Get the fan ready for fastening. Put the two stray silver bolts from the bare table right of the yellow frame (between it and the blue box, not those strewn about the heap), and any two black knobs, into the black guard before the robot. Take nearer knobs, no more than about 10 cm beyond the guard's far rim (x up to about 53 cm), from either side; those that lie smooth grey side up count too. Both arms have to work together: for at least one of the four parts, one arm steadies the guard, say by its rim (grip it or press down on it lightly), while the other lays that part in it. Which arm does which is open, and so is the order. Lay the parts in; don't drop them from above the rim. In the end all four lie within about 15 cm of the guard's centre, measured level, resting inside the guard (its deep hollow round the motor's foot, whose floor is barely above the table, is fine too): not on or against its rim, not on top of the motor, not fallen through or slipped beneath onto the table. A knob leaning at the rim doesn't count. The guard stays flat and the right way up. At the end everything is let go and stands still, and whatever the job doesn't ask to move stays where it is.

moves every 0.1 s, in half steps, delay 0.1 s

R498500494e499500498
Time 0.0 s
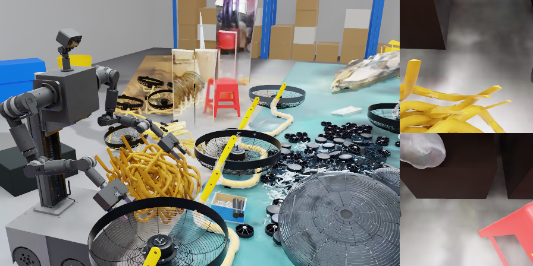C520 R427728613570566473466498406086e308689648 L475742807571566475469498405086e358693852 E500532

R494498477497504499500e494498489 L504496499
R487494454497508497500e487498479 L504496499
R480490431494510496500e480496471
R471484413494514494500e473492463
R463478394493518492500e466490452
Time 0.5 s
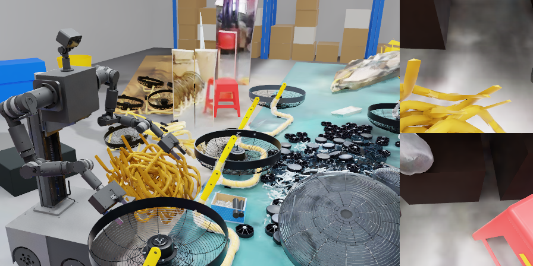C520 R424726603570564468459499409086e304688644 L475742807571566475469498405086e357693852 E500532

R455470380492518488500e459484446
R449458369491518486500e451480440
R442444361491520484500e447472435
R438426356488520483500e444464430
R435410357487516481500e439454429
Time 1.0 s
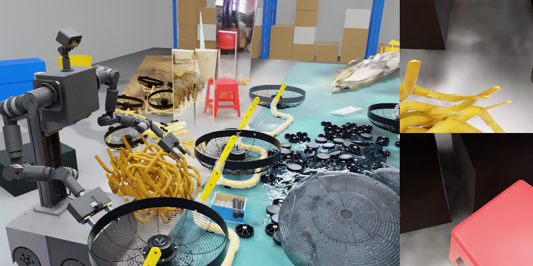C520 R409713567570550450441502419086e290681627 L475742807571566475469498405086e358693852 E500532

R434394362485514480500e435444429
R435378372484512478500e433432429
R438360386484506478500e433420431
R445346402485502480500e435408435
R454334423485496480500e440396440
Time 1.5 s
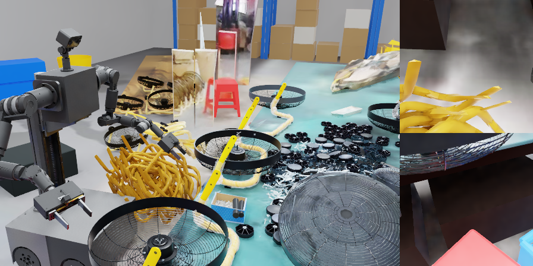C520 R393679535574528439435507424086e274662610 L475742807571566475469498405086e358693852 E500532

R465326444486490482500e443386447
R477322469487486485500e452376455
R491324497489482487500e459368465
R504330524491478490500e469360474
R518342549493474498500e478354484
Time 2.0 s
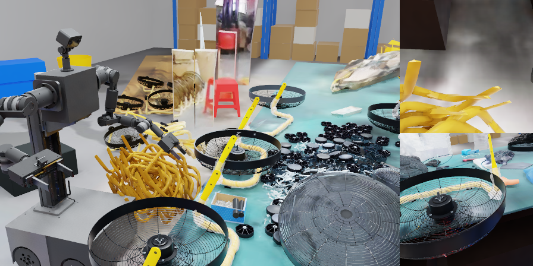C520 R388638530584512448446512416086e262634600 L475742807571566475469498405086e358693852 E500532

R530358572495472504500e490352495
R537376593499470509500e500354506
R543398612501470515500e510352518
R548424627506472519500e524358528
R545448637506472525500e533368538
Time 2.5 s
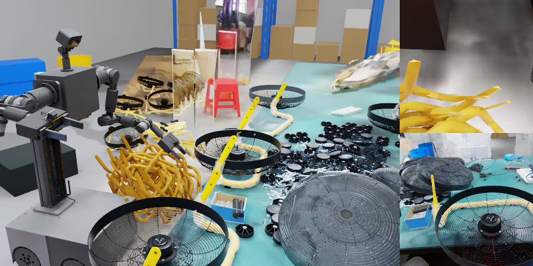C520 R399604558595520475472513405086e263593602 L475742807571566475469498405086e358693852 E500532

R541472640506474532500e541374548
R536494642507480535500e550382555
R529516640506484538500e554394562
R519532635505486541500e558404567
R508544628503490541500e561416571
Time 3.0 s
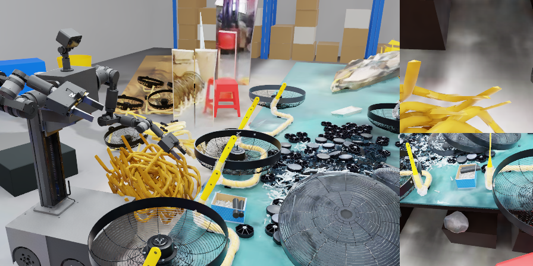C520 R407604593588548494485516402086e274566614 L475742807571566475469498405086e358693852 E500532

R499552618503496541500e562428572
R489558607501500542500e562438574
R480562595499500542500e562450574
R474562582498502539500e559460571
R470558571495506535500e552468569
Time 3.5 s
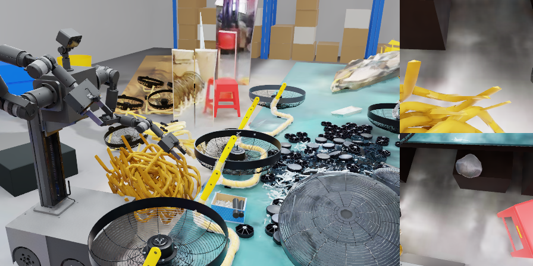C520 R405620623563578499481514403086e290549632 L475742807571566475469498405086e358693852 E500532

R469552561494506533500e548476564
R469546548493506530500e542482558
R470540537493508523500e535488550
R472532530494506519500e527492544
R478524522495504516500e522494535
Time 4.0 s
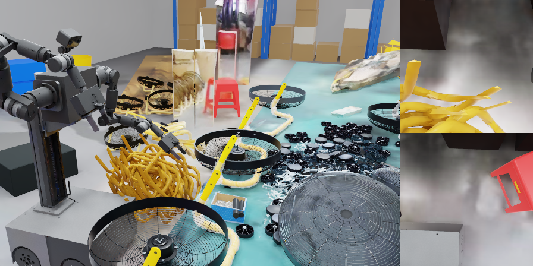C520 R397633638539592493471505404086e301544647 L475742807571566475469498405086e358693852 E500532

R485516513495504510500e516496524
R493508504496502506500e507498515
Re502500508
R501496496
R501494496
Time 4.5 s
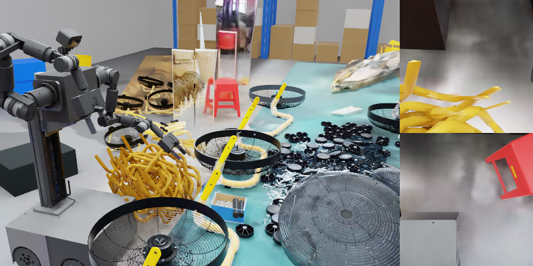C520 R393638642532594491469501405086e304543651 L475742807571566475469498405086e358693852 E500532

R503494497
R503494497
R501498497
hold
L501500502e501500502
L505498509e503498510
L511496515501500496500e506498519
L516494524502500493500e508496531
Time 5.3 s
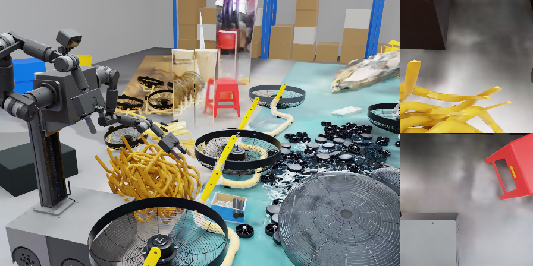C520 R393637641532594490469501405086e304543652 L476741808571565475469498405086e358692854 E500532

L521490533502502493500e513494540
L525486538502502493500e516490549
L529484543503502491500e521486556
L533480548503502489500e523480564
L536474551503504489500e525474570
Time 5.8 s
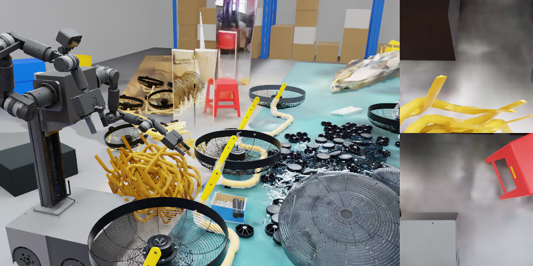C520 R393637641532594490469501405086e304543652 L483738817576560476468502405086e363689866 E500532

L537468555503506489500e528468573
L538464557503506489500e531460576
L540460557503508489500e534452579
L540452557503510489500e539442580
L537446555503510491500e538432578
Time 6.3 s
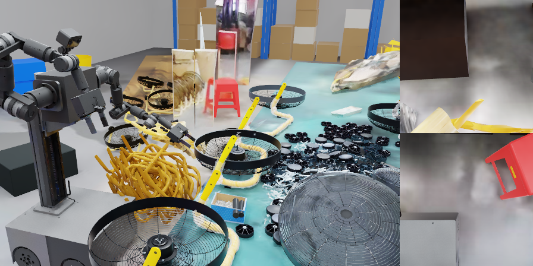C520 R393637641532594490469501405086e304543652 L494727833581551471463507408086e372677887 E500532

L536442553504512492500e541422575
L535436550502514493500e542412570
L532432546503514495500e542404564
L528428541503516497500e543396555
L526424536504516499500e543388547
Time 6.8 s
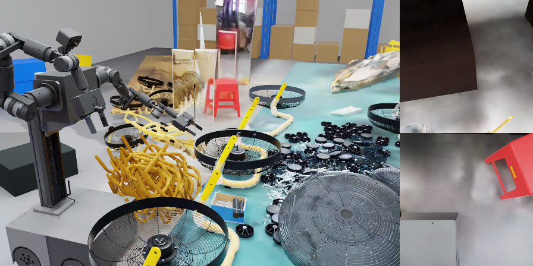C520 R393637641532594490469501405086e304543652 L502711845580548463453510412086e382657903 E500532

L523422530507516502500e543380536
L518418524508516504500e540374525
L513418519508516506500e538372513
L510416511507514508500e535368499
L504416505508514512500e532370488
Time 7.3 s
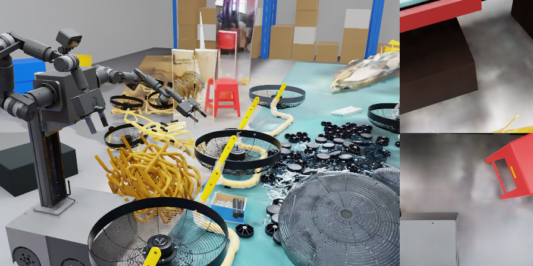C520 R393637641532594490469501405086e304543652 L506690851572553455441512420086e392625910 E500532

L500416500511512513500e527372474
L497416497513512513500e522376463
L490424489513510515500e520380451
L488426483513508515500e514384441
L484428478514506517500e511392431
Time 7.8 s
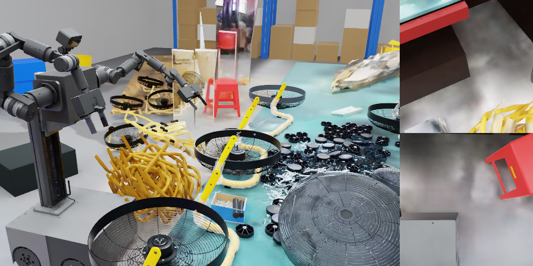C520 R393637642532594490469501405086e304543652 L505669850559566453432510427086e399592901 E500532

L480432477514504518500e507400424
L477436474516502516500e501410420
L476442470516500516500e498418417
L473446469518500515500e497430413
L470452468518498515500e492438412
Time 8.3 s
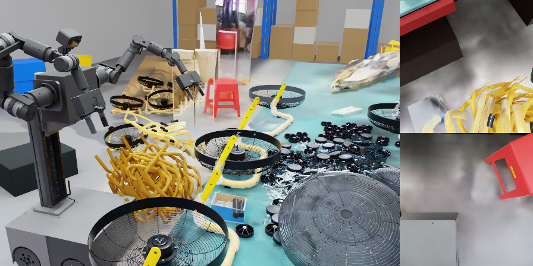C520 R393637642532594490469501405086e304543652 L499652843547580462429508430086e400568881 E500532

L470458466517498513500e490448413
L470462468517496513500e489456415
L471466469516494511500e487464420
L471472469516496510500e486472425
L472476471513496508500e486478431
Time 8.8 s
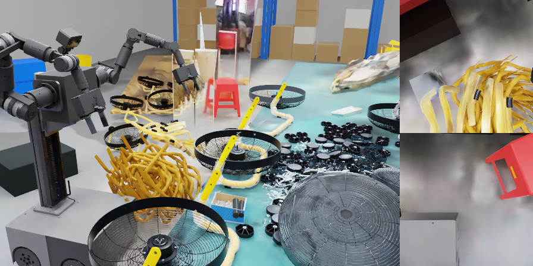C520 R393637642532594490469501405086e304543652 L491642834538590477431510428086e397556859 E500532

L475480475511494507500e486484439
L478484478511494507500e489488447
L482488483510496505500e490492455
L485492486508498504500e491494465
L488494489505498503500e494496475
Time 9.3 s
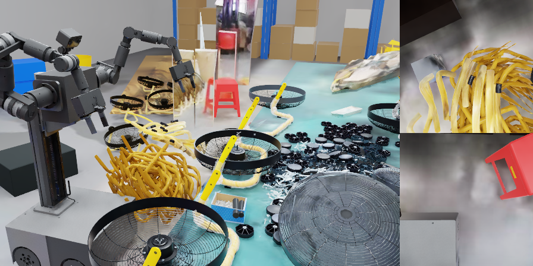C520 R393637642532594490469501405086e304543652 L486638829533594487434513426086e394552845 E500532

L494496494e495498485
Le498500494
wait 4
B505501499
B510501499
B515502499
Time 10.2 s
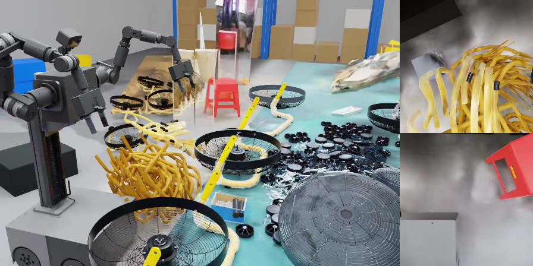C520 R394637641532594490469501405086e305543652 L485637827532594489434514426086e394551842 E500532

B518503500
B519503500
B519504500
B519504500
B519504500
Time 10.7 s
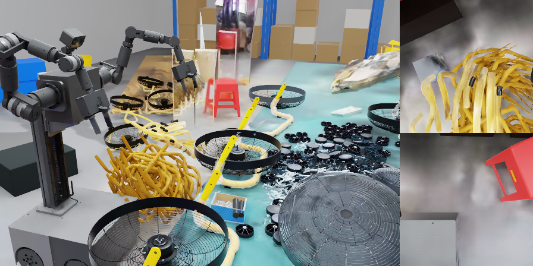C520 R399637640532594490469501405086e310543650 L490637826532594489434514426086e399551841 E500532

B519504500
B519504500
B519504500
B519504500
B519504500
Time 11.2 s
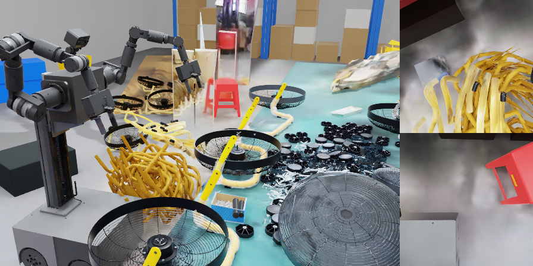C520 R405637639532594490469501405086e316543649 L496637825532594489434514426086e405551840 E500532

B520504500
B520504500
B520504500
B519503500
B519503500
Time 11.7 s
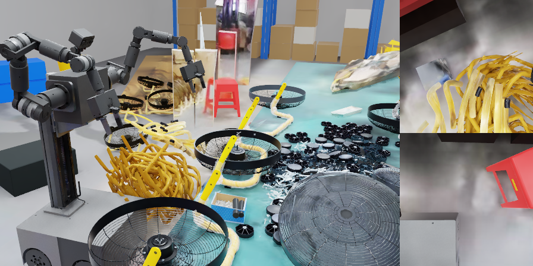C520 R411637638532594490469501405086e322543648 L502637824532594489434514426086e411551839 E500532

B519503500
B519504500
B519504500
B519504500
B519504500
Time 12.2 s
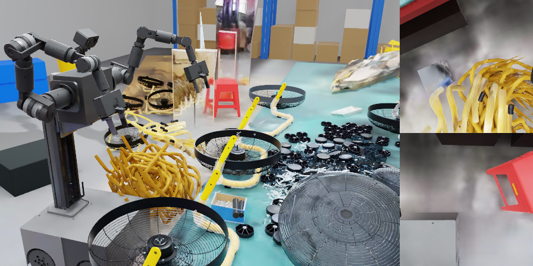C520 R417637637532594490469501405086e328543647 L509637823532594489434514426086e417551838 E500532

B519504500
B519504500
B519504500
B519504500
B519504500
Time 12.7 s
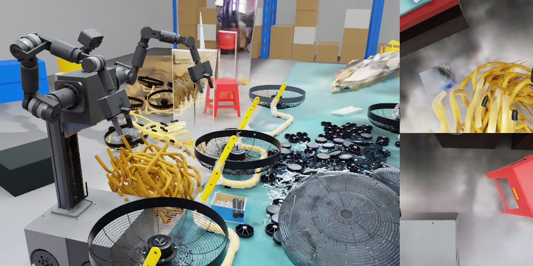C520 R423637636532594490469501405086e334543646 L515637822532594489434514426086e423551837 E500532

B519504500
B519504500
B519504500
B519504500
B519504500
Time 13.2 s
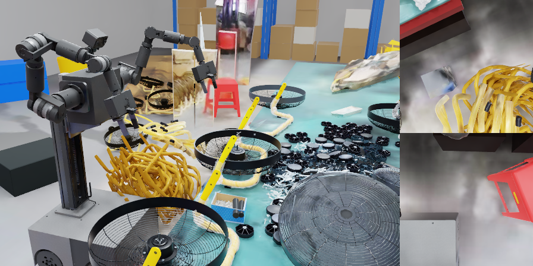C520 R430637635532594490469501405086e341543645 L521637821532594489434514426086e430551836 E500532

B520504500
B520504500
B520504500
B519503500
B519503500
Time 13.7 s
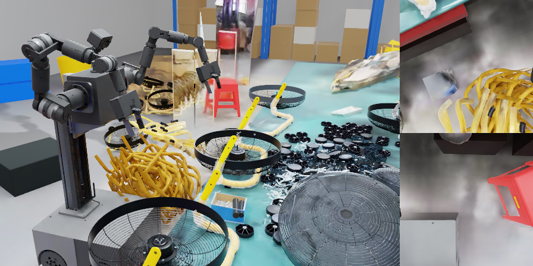C520 R436637634532594490469501405086e347543644 L527637820532594489434514426086e436551835 E500532

B519503500
B519504500
B519504500
B519504500
B519504500
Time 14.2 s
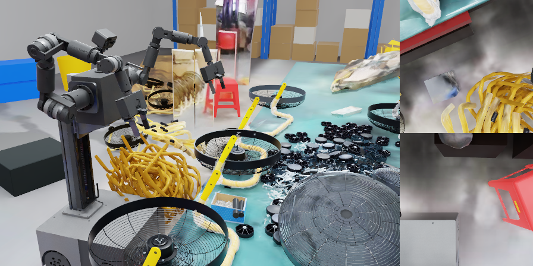C520 R442637633532594490469501405086e353543643 L533637819532594489434514426086e442551834 E500532

B519504500
B519504500
B519504500
B519504500
B519504500
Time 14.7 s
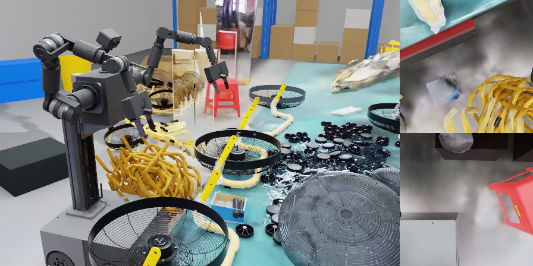C520 R448637632532594490469501405086e360543642 L540637818532594489434514426086e448551833 E500532

B519504500
B519504500
B520504500
B520504499
B520504500
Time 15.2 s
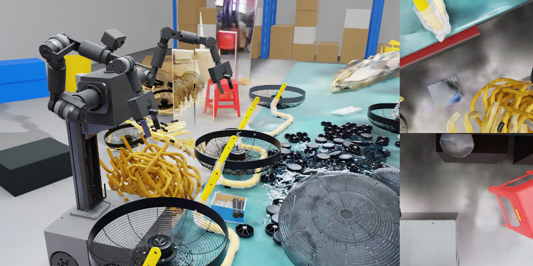C520 R454637631532594490469501405086e365543641 L545637817532594489434514426086e454551832 E500532

B519504500
B519504500
B519504500
B519503500
B519503500
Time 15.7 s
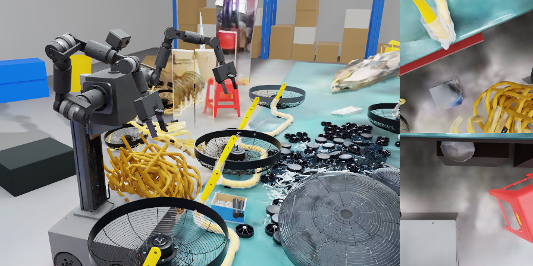C520 R460637630532594490469501405086e371543640 L551637816532594489434514426086e460551831 E500532

B519504500
B519504500
B519504500
B519504500
B519504500
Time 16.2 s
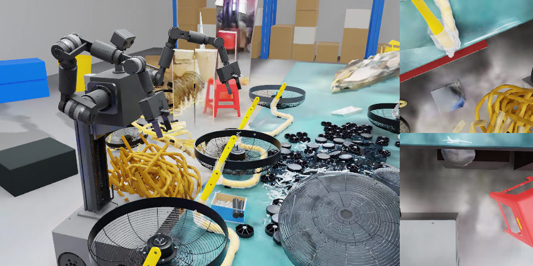C520 R466637629532594490469501405086e377543639 L557637815532594489434514426086e466551830 E500532

B519504500
B519504500
B519504500
B519504500
B519504500
